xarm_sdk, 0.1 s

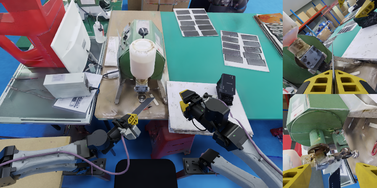R 240 -161 295, 84 44 -31, -24 -22 -95, 57. L 162 52 268, 72 -69 3, -51 -56 -65, 2. Camera -115 40 868, 55 -3 -84, -1 -100 2
right.set_servo_cartesian([239.6, -160.8, 295.2, -108.4, -4.4, -61.2])
right.set_gripper_position(509)
left.set_servo_cartesian([161.6, 51.5, 267.8, -87.2, -49.5, -136.1])
left.set_gripper_position(16)

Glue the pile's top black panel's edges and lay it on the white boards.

right.set_servo_cartesian([215.9, -133.1, 282.4, -103.4, -2.3, -56.9])
right.set_gripper_position(504)
left.set_servo_cartesian([167.7, 56.2, 250.7, -89.0, -83.3, -134.2])
left.set_gripper_position(0)
